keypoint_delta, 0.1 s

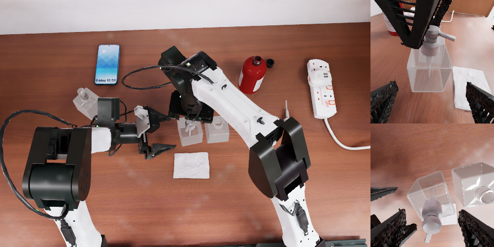R 8 787 352, -2 100 2, 99 2 -15, 63. L -56 836 326, 95 29 13, 16 -6 -99, 84. Camera 899, -1 92 39, 100 1 0

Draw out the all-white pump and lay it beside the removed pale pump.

R495517496502502493511497491 L496489502501498505504489496
